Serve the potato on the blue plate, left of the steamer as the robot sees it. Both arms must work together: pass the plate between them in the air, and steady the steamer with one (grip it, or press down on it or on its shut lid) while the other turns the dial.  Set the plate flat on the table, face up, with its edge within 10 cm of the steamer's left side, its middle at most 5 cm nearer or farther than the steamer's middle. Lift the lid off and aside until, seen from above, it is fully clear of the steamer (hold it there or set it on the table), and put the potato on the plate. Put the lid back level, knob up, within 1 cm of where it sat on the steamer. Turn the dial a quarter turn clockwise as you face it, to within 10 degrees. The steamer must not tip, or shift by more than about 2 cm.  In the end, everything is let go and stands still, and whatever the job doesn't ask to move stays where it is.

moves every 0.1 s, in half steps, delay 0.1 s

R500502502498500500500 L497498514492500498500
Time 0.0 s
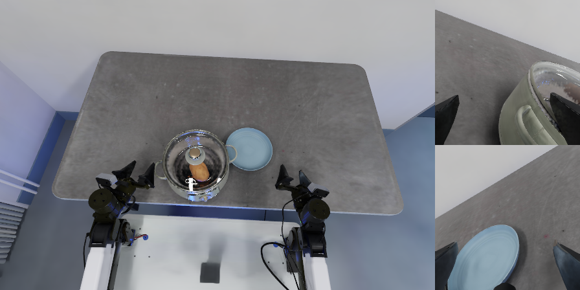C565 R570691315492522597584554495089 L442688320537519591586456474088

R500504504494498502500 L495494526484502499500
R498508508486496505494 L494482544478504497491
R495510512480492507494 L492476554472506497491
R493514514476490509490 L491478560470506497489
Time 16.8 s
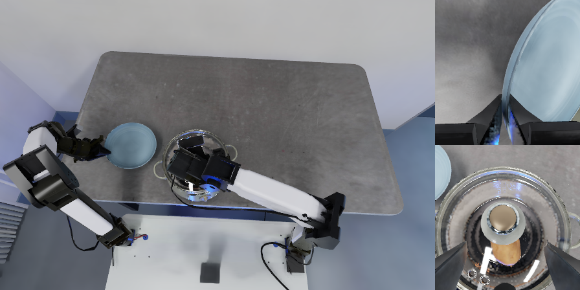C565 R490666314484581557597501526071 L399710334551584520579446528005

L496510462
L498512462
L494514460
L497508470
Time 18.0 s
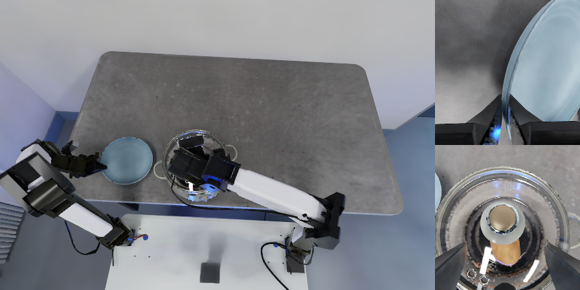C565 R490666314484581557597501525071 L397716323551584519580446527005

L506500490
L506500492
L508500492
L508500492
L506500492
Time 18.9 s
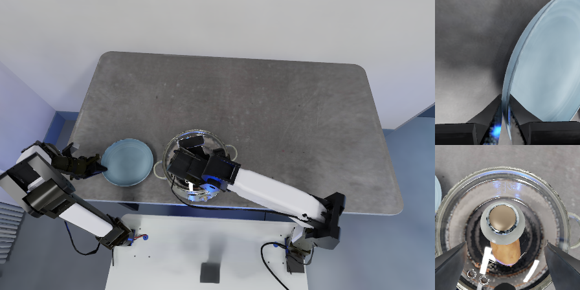C565 R490666314484581557597501525071 L397716322551584518579445527005

hold
R494514510 L504510500500500494496
R489528519 L506522500499500488496
R483540525 L506526502501500484496
R479544527 L506522504503500486496
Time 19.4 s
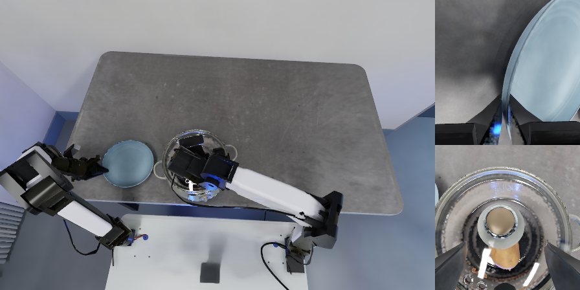C565 R489670317486581557597500524071 L398719321556581517576442529005

R479544527 L502516506506500492496
R481544527 L500512508506500498496
R483538525500496502491 L500508506
R483532523500496502491 L502504506
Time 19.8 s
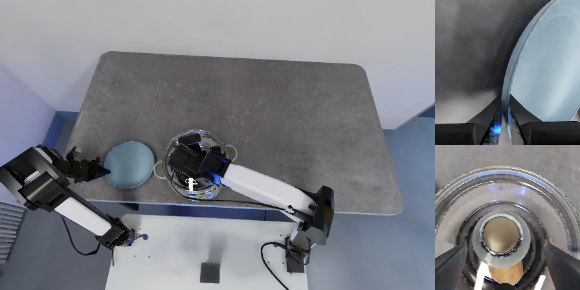C565 R488678322486581557597499524068 L398722321558580518575439528005

R485524515498496502495 L502500506
R488518509 L502500504
R490510504498498502460 L502500504502500498520
R492506500498498502460 L502500504502500498520
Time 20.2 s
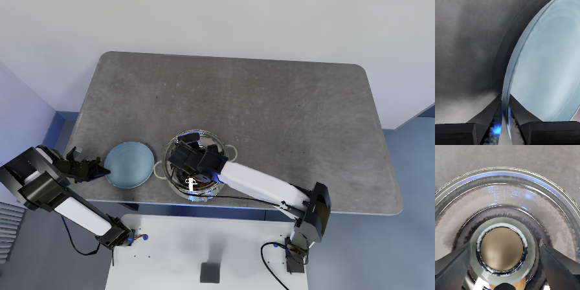C565 R486681325486581557597500525049 L398722321558579518574439527010

R494504500500498500460 L502500504500500498514
R496504500500498500460
R496504500500498500460
R496502500500498500460
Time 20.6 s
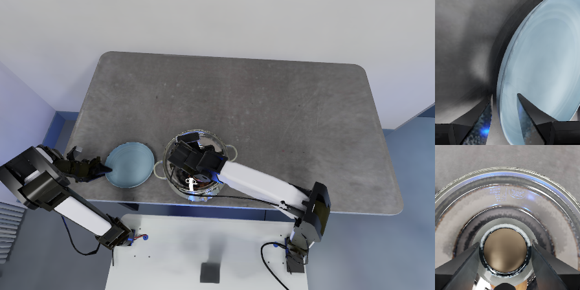C565 R486681325485581557597500525045 L398722322559579519574438527023

R496502500
R496488498 L486476495
R498470500 L471450489
R502444500 L495420486496496508507
R506420502 L527402485493494514507
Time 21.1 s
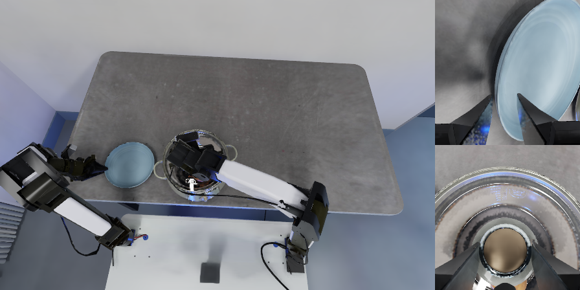C565 R486680324486583554596498526045 L395714321557580519575440528027

R517426511506502506490 L548412492491492514512
R529446515506502506490 L548434492489490513509
R539460514506502504490 L548446494489488513505
R525464511506502504490 L530464495492490508500
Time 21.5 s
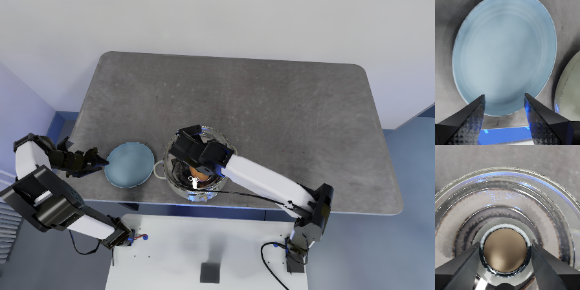C565 R491673325487583554596498526045 L405698320549585518579448533038

R523466511508502506490 L532466497492490510509
R527472513508502508490 L542460496491490512508
R535472516508502508490 L552448498493490514500
R521470519510502510490 L532466497492490510500
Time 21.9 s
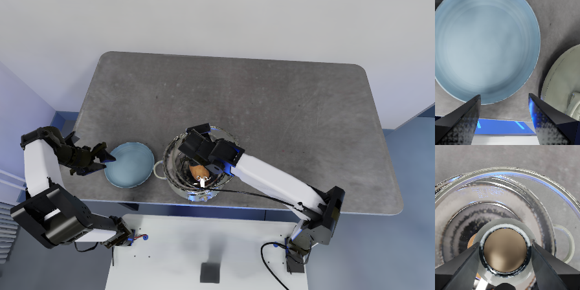C565 R498672325488584553597497526045 L414690320543589517580454538046

R523470517510500510490 L534472498493490512507
R531472517508500510490 L546470500493490514507
R531470519508502508490 L544470500497490512500
R537470520510502508490 L542478500495490512505
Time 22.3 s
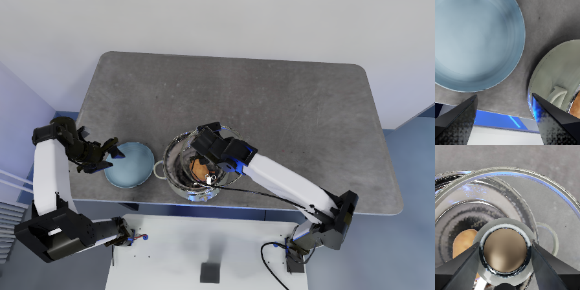C565 R504672326488584553597498526045 L423684320537592515581460542053

R543472520510500510490 L546480500495490512505
R553472522510500508490 L552480502497490512506
R551470524510500508490 L550484502497488512500
R549470524510500510490 L550488504497488512506
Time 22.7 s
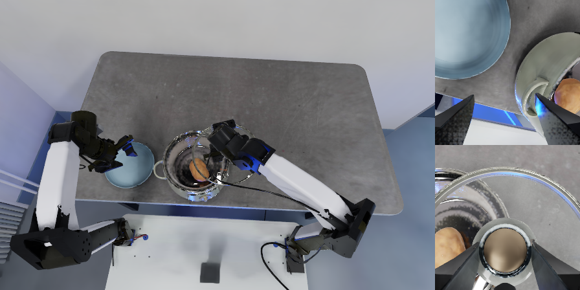C565 R515672328488584553597498526045 L434681318532594511582467546060

R551472522510500510490 L552490506499488512500
R551470524510500510490 L552494508501488512506
R549470524510500508490 L552494510502488510500
R547472524512498507490 L553498512502488510505
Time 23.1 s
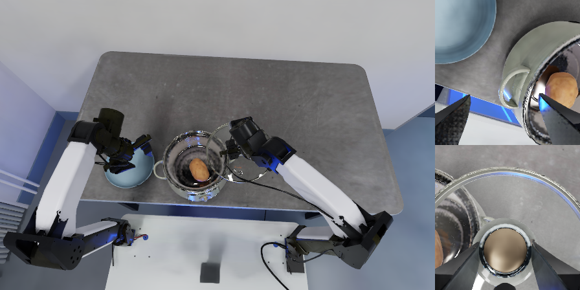C565 R527672330488584552597498525045 L446680317526596509583473549067

R549472522512498507490 L555498512502490510500
R549472522510498508490 L555500512502490510505
R549470524512498507490 L555500512502490510500
R549470524512498507490 L555500512502488510505
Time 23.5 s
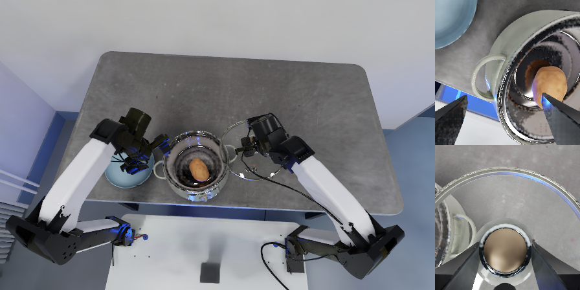C565 R539673332488584552597499524045 L458680317521598507583478551073

R549470524512498507490 L555498512502488510500
R547470524512496507490 L555498512504490508505
R547472524512496507490 L554500510504490508500
R547470526514496507490 L557500511502490508505
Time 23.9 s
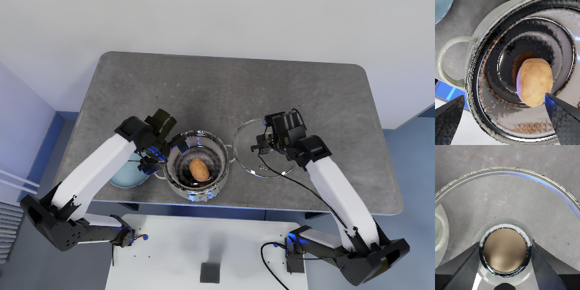C565 R550673334488585551597500524045 L470681317516598506582483554079

R545470526514496505490 L555500512502490508500
R525468521514496505490 L530498509504492508500
R517470519514494505490 L524498509504494508500
R517470519514494507490 L525498511504494508500
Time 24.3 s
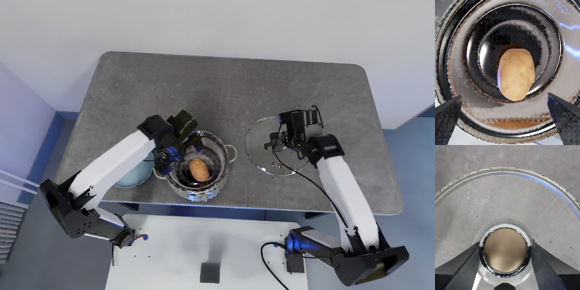C565 R559673336488585552597500524045 L479681318513599506581486557082

R521470521514496505490 L526502509502494506500
R517468519514496505490 L518500509504494504500
R507468518514496505490 L514498507504496506506
R501468518514496505490 L512498507504496506506
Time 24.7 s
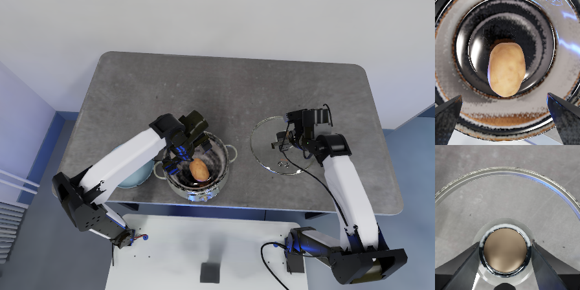C565 R564673337488585552597500524045 L484681318512599505581487558085

R501468518514496505490 L510500508504496506500
R501468518514496505490 L508500510504496504500
R501468518514496505490 L508500510504496504500
R499470518514496505490 L508498510504496504500
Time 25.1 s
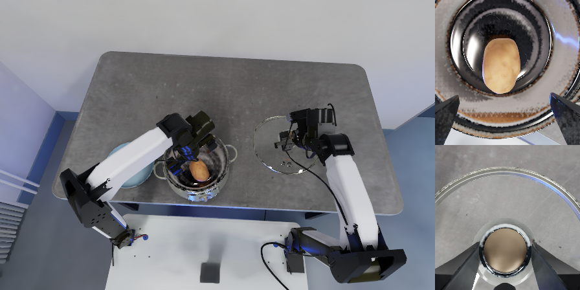C565 R566673337487585552597500524045 L487681318511599505580489559088

R497468516514496505490 L504498508506498504500
R493468516514496505490 L498500508506498504500
R491468516514498505490 L494500508506498504500
R491468516514498505490 L494500510504498504500
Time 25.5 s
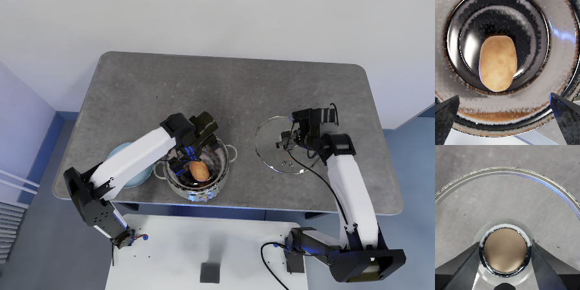C565 R567673337487585552597500524045 L488681318510599505580489559088

R491468516514498505490 L494498510504498502500
R491468516514498505490 L494498508506498502500
R491474512512498505490 L496498508
R494484508506498504490 L498498506
